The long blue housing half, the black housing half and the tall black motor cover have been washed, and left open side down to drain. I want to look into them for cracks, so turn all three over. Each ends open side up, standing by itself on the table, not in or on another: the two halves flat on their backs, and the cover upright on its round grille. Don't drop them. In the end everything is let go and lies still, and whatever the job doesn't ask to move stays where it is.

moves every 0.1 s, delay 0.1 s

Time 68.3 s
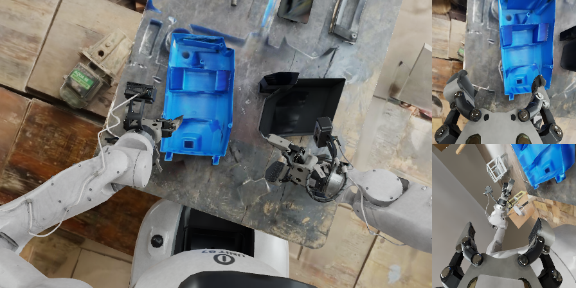C587 R525727259414534538507582444120e618644206 L462763287515582555598492485119e384702213

L501498501
L501498501
L501498501
L501498501
L501498501
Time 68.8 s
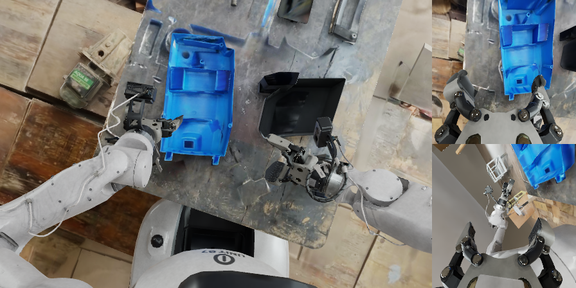C587 R525727259414534538507582444120e618644206 L462763287515582555599492485119e384702213

L501498501
hold
hold
hold
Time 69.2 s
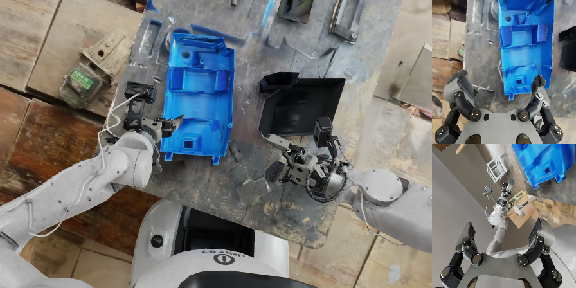C587 R525727259414534538507582444120e618644206 L462763287515582556598492484119e384702213

hold
hold
hold
hold
hold
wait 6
done
